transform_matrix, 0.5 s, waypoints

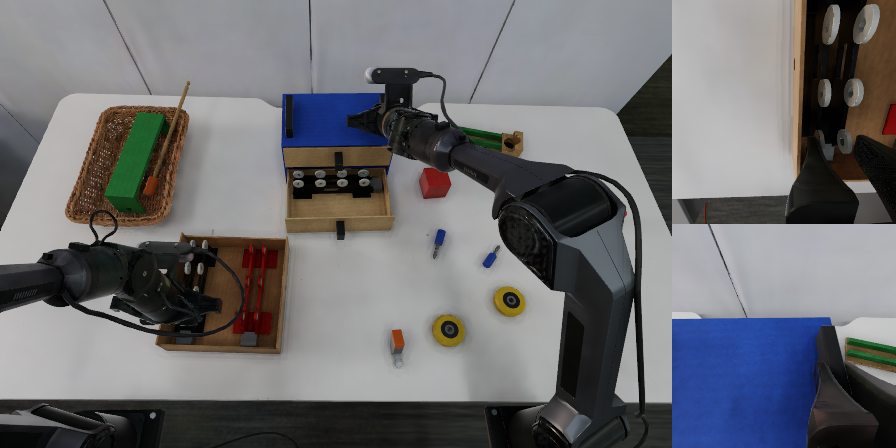R 563 -119 147, 77 2 -64, 3 -100 0, 14. L 186 246 56, 1 -2 -100, -4 -100 2, 36. Camera 0 10 733, 47 -4 -88, -2 -100 3
right matrix: 0.638 0.029 0.769 0.563 0.019 -1.000 0.023 -0.119 0.770 0.000 -0.638 0.147; gripper: 0.014
left matrix: 0.999 -0.036 0.008 0.186 -0.036 -0.999 -0.022 0.246 0.009 0.021 -1.000 0.056; gripper: 0.036

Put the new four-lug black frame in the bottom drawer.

right matrix: 0.639 0.031 0.769 0.563 0.020 -1.000 0.023 -0.119 0.769 0.001 -0.639 0.147; gripper: 0.000
left matrix: 1.000 -0.030 -0.003 0.185 -0.030 -0.999 -0.018 0.247 -0.003 0.018 -1.000 0.046; gripper: 0.037
